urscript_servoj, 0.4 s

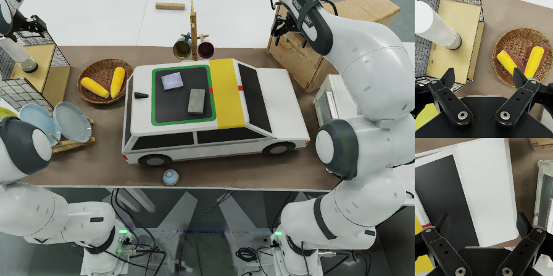R joints -10 7 16 -80 -1 85 12, 570 -310 361, -1 1 -100, -10 -100 -1, 87. L joints 4 -2 14 -97 2 119 2, 605 609 367, 36 19 -91, 30 -95 -7, 88. Camera -130 -46 979, 48 2 -88, 1 -100 -2
servoj([-0.1830, 0.1183, 0.2865, -1.3956, -0.0088, 1.4918, 0.2149]) # right
rq_move(2) # right
servoj([0.0717, -0.0354, 0.2389, -1.6935, 0.0376, 2.0721, 0.0375]) # left
rq_move(0) # left

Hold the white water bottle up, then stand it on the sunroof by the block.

rq_move(0) # right
servoj([0.1168, -0.0081, 0.2877, -1.7085, -0.0066, 2.2221, 0.0218]) # left
